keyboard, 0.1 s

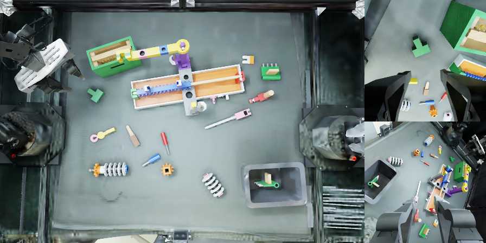R 291 373 -4, -70 71 -1, -49 -48 73, 28. L -299 596 150, 26 96 -9, 79 -16 59, 42. Camera 717, 0 100 7, 100 0 0

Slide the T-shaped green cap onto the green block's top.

R> a1 L> a3 f8 w2 k2 q4 j1 x1
